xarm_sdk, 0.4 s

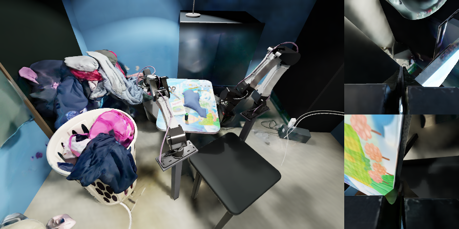R 66 -66 -10, 19 38 -90, -42 -80 -43, 0. L 592 75 -26, 41 -51 -76, 49 -58 65, 0. Camera -373 582 722, 62 -40 -68, -53 -84 1
right.set_servo_cartesian([66.0, -66.0, -10.2, -154.8, 0.4, -27.4])
right.set_gripper_position(0)
left.set_servo_cartesian([591.6, 74.8, -26.4, 139.2, 0.8, 39.5])
left.set_gripper_position(0)

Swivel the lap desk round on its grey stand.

right.set_servo_cartesian([63.5, -78.0, -18.4, -159.4, 0.0, -29.3])
left.set_servo_cartesian([606.9, 100.9, -25.3, 140.4, -3.4, 41.6])
